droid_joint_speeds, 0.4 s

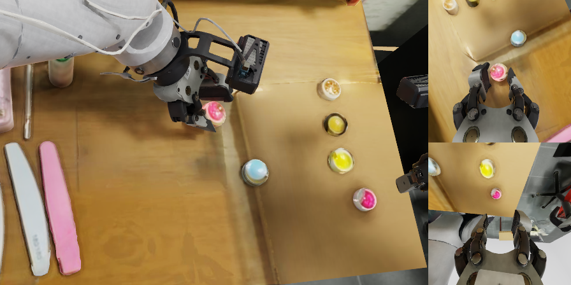R joints 4 -14 -6 -130 -3 46 81, 277 -273 118, 0 0 -100, 17 -98 0, 53. L joints -4 -72 37 -67 40 -45 17, 402 -6 42, -24 -66 -71, -94 34 0, 36. Camera 137 204 704, 30 -29 -91, -8 -96 28

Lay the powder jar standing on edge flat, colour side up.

[0.00, 0.00, 0.00, 0.00, 0.00, 0.00, 0.00, 0.56, 0.11, -0.06, 0.02, 0.13, 0.08, 0.03, 0.09, 1.00]
